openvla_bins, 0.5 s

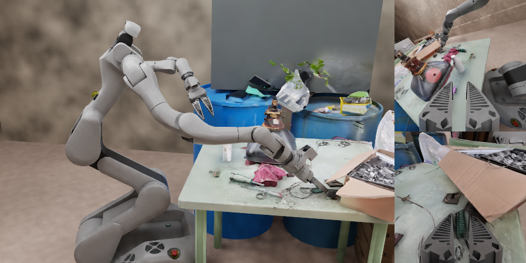R 525 236 1713, 70 55 46, 33 32 -89, 47. L 55 -83 2111, 41 83 -38, -91 41 -7, 42. Base. Camera 827, 0 -94 -34

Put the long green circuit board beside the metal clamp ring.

128 128 128 128 128 128 7 128 128 128 128 128 128 93 128 128 128
